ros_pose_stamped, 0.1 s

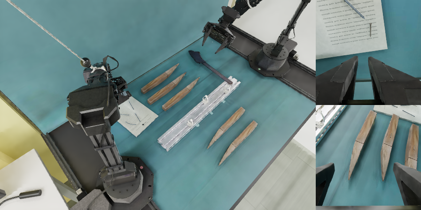R 200 -192 150, -22 92 -31, 93 29 21, 65. L 296 309 73, 1 0 -100, 4 100 0, 11. Camera -211 496 792, 42 -37 -83, -66 -75 0
right_pose: {position: {x: 0.2002, y: -0.1917, z: 0.1504}, orientation: {x: -0.430, y: -0.687, z: -0.411, w: 0.417}}
right_gripper: {position: 0.0646}
left_pose: {position: {x: 0.2962, y: 0.3092, z: 0.0733}, orientation: {x: 0.021, y: 1.000, z: 0.000, w: 0.003}}
left_gripper: {position: 0.0106}

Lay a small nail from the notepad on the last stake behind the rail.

right_pose: {position: {x: 0.2001, y: -0.1915, z: 0.1505}, orientation: {x: -0.429, y: -0.687, z: -0.410, w: 0.418}}
right_gripper: {position: 0.0656}
left_pose: {position: {x: 0.2933, y: 0.3146, z: 0.0603}, orientation: {x: 0.016, y: 1.000, z: 0.004, w: -0.009}}
left_gripper: {position: 0.0111}
